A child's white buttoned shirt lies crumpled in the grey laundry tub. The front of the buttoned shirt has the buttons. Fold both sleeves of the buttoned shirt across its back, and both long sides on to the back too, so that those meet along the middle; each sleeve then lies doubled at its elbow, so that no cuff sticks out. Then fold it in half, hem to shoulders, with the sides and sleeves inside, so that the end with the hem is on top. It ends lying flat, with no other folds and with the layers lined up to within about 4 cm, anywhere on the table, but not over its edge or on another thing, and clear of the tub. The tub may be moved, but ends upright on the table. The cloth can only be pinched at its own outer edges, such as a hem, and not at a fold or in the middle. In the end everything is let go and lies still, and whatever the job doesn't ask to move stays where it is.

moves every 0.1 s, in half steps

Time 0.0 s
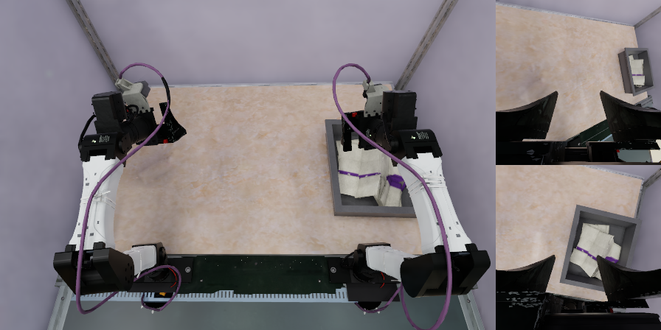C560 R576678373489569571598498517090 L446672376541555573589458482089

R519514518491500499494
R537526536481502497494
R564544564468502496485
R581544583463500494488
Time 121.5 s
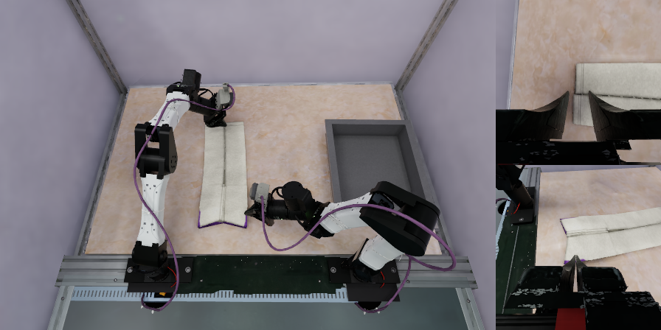C560 R493722333407533518518498598000 L478729430576563516512511401040

L536476513494512485500
L526474495492508491500
L518478471487506495500
L517474473491506493500
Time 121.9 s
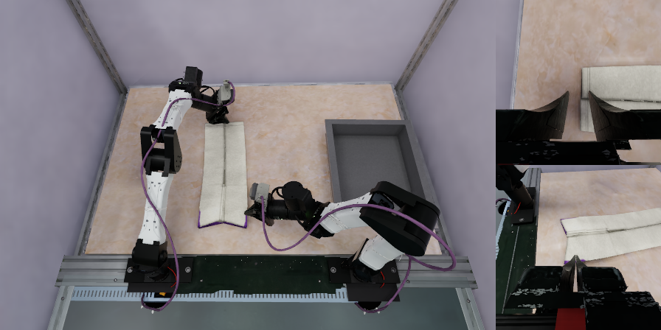C560 R493722333407533518518498598000 L480729433578561514510510401040

L517472480495504493500
L515470485497504493500
L515472489498502494500
L511474491
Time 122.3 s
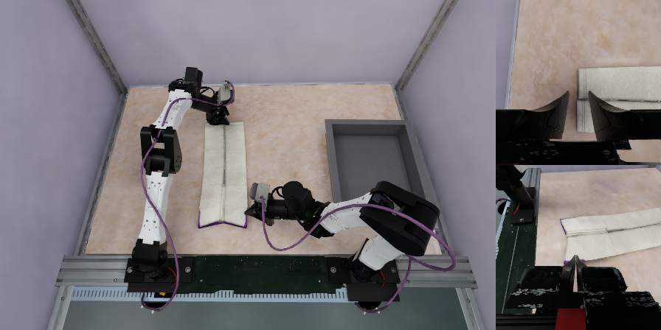C560 R493722333407533518518498598000 L480729431579560511509507401040

L509474496
L509476501
L505478502
L502480504
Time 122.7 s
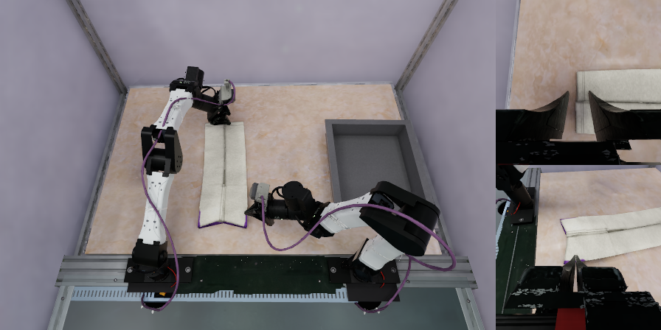C560 R493722333407533518518498598000 L482728430580560510508506401040

L499486503
L497486503
L497488503
L497492503
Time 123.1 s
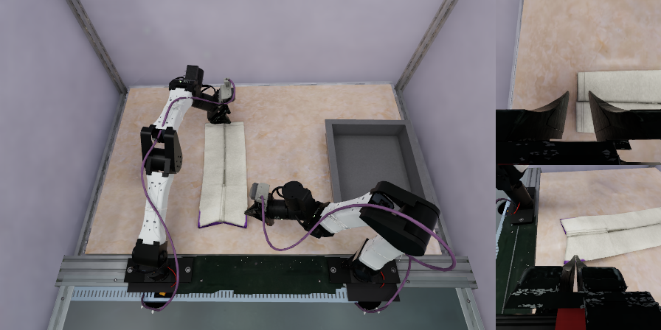C560 R493722333407533518518498598000 L482726430580559511508507401040

hold
L498504501
L498504501
L498504501
L498504501
L498506501
L498506501
L498504501
L498506501
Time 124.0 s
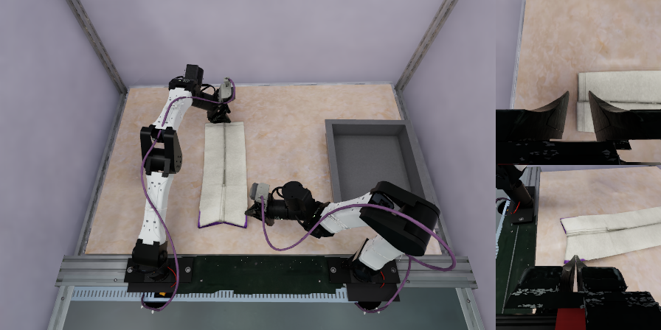C560 R493722333407533518518498598000 L482725430580559511508507401040

L498506501
L498506501
R483510496 L498524501
R466520493497500499500 L499542503
R461536491 L497556503
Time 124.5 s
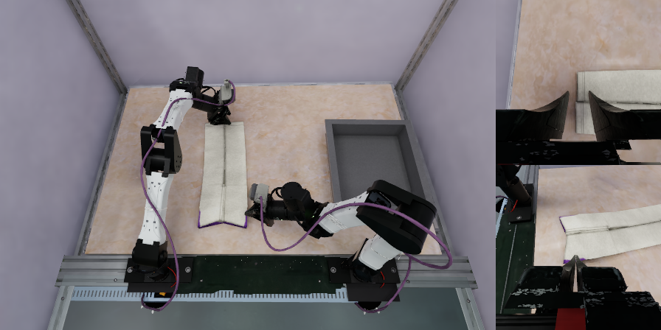C560 R493725333408536518519499598000 L482729430580559511508506401040

R456542493 L498558505
R459526500503500507500 L499546509
R460512508507502512500 L501540506
R464496511509500516500 L501530506
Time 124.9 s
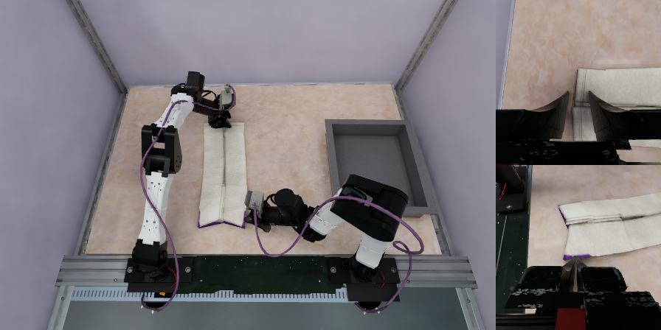C560 R491734332409538518519500598000 L482733430580559511508507401040

R470500506506500513500 L500530504
R476500504503500507500 L499532503499498503460
R480500500 L498534501499498503460
R484500498 L496534500497498503473
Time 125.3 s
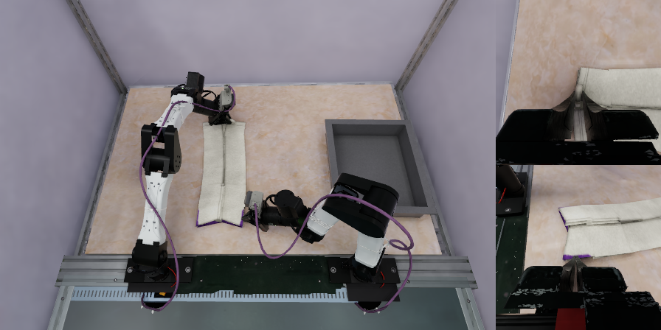C560 R490734332408535519519498598000 L482733431581558513509510401013

R484500498 L496532495494498502487
R484500498 L496522495493498503487
R484500498 L496512495493500503487
R484500498 L496512495493500503490
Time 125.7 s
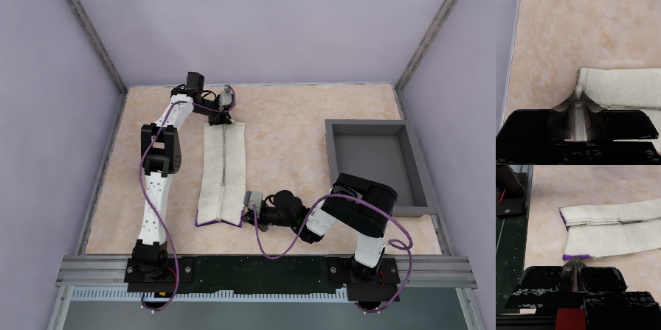C560 R489734332408534519519498598000 L482733431581558513509510401013

R488500498 L496512495493500503490
R495500498 L497518497495500504490
L497520497495500504490
L497520497495500504490
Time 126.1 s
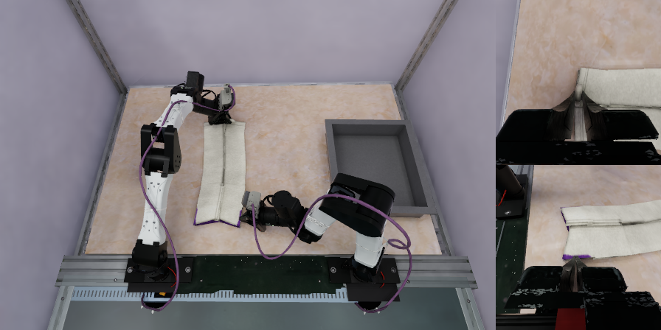C560 R488734332408534519519498598000 L482732431581558513509509401013

L497520497495500504490
L497518499
L496520500
L497524499
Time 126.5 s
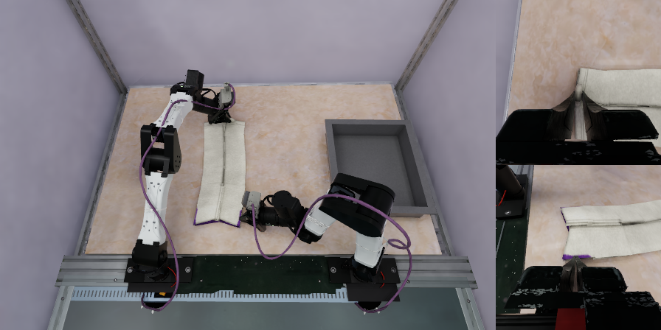C560 R488734332408534519519498598000 L482731431580559513509509401013

L498528496
L498522496
L499510498
L499510498
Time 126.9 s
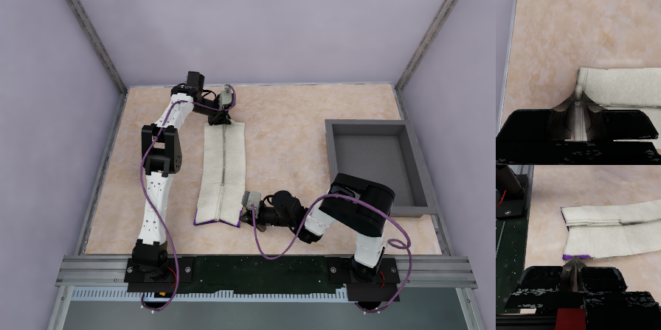C560 R488734332408534519519498598000 L482733431580559512509508401013

L499510498
L499508498
L499508498
L499508498
L499508498
L499508498
R500490496500498500500 L499508498
R498480490500496500500 L499508498
R486476473 L499506498
R473474457 L499508498
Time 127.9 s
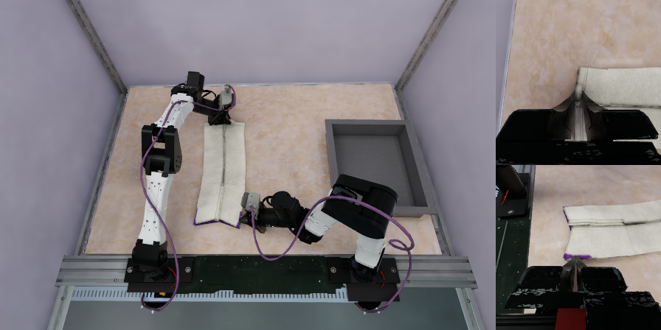C560 R487733330408536517518499598000 L482733431580559512509508401013

R466480456 L499506498
R467486468 L499506498
R480498493501504506500 L499506498
R488512507501506506500 L499506498
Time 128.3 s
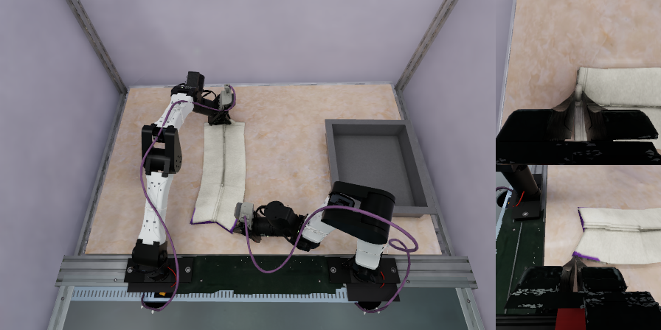C560 R483733323408536514515499599000 L482733431580559512509508401013

R492516512501506506500 L499506498
R495516509502504504500 L499506498
R502516506 L499506498
R504516505 L499506498
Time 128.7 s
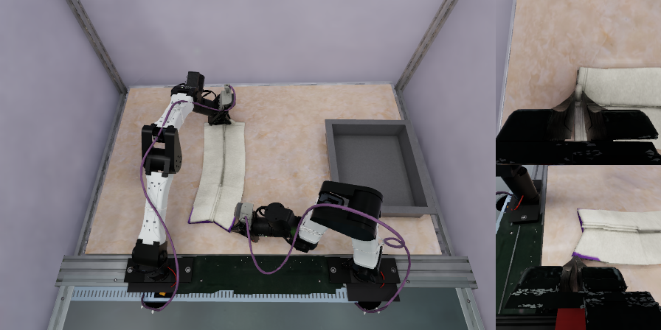C560 R482733324406531515515498599000 L482733431580559512509508401013

R508516503498504494500 L499506498
R508516503498504494500 L499506498
R508516503498504494500 L499506498
R508516503498504494500 L499506498
R508516503499504494500 L499506498
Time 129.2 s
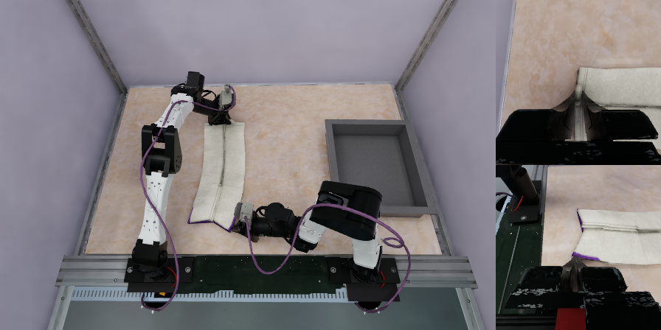C560 R481733324406531515516498599000 L482733431580559512509508401013

R508516503499502494500 L499506498
R508516503499502494500 L501506497
R508516503499502494500 L501506497
R513504499499498494500 L499506498
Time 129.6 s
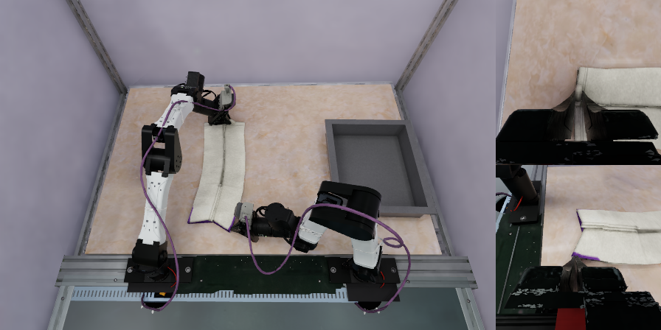C560 R481733324406530516516498599000 L482733431580559512509508401013

R516492497499496494500 L499506498
R521476493499492492500 L499506498
R523458488498488494500 L499506498
R520450485499488498500 L499506498
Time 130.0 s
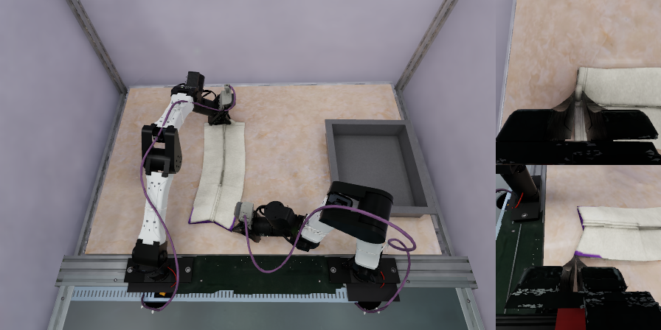C560 R483732323408535514515500599000 L482733431580559512509508401013

R512446486502486504500 L499506498
R508462488503488503500 L499506498
R505472491504490505500 L499506498
R502474495505492507500 L499506498
